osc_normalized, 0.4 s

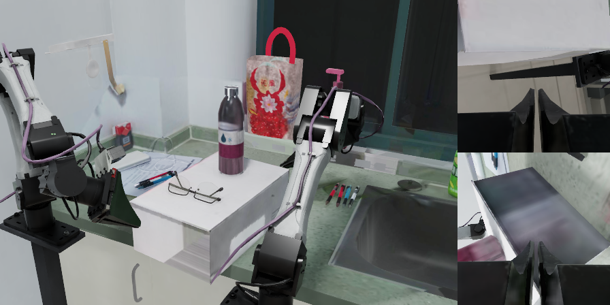R 435 -148 122, -1 83 -56, 6 -55 -83, 4. L 10 17 123, 69 -54 -48, -17 -77 61, 4. Camera -618 -555 621, 81 45 -39, 48 -87 0

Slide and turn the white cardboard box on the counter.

[-0.098, 0.134, -0.113, 0.033, 0.135, 0.080, 0.89, 0.093, -0.063, -0.079, 0.100, -0.038, 0.096, 0.92]
